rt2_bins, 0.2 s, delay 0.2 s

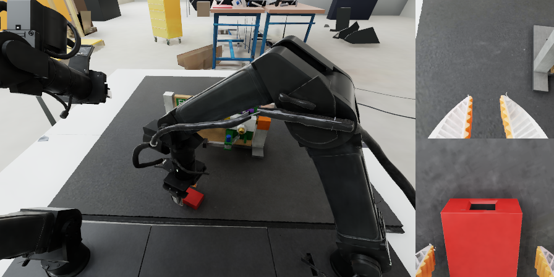R 182 62 25, -3 -1 -100, 88 -47 -2, 66. L 311 277 263, 78 -2 -63, -3 -100 -1, 18. Camera -123 -2 487, 76 2 -65, 2 -100 0

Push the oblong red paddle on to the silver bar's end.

0 128 128 128 128 128 128 69 128 128 128 128 128 128 200
